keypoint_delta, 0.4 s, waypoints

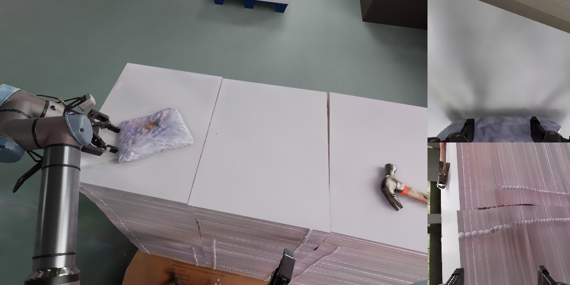R 181 758 140, 40 47 78, -22 88 -42, 88. L -301 713 491, 72 69 7, -10 0 99, 72. Camera 768, 0 83 56, 100 0 0

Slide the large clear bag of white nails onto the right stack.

R500500500500500500500500500 L604502565518500457480499466
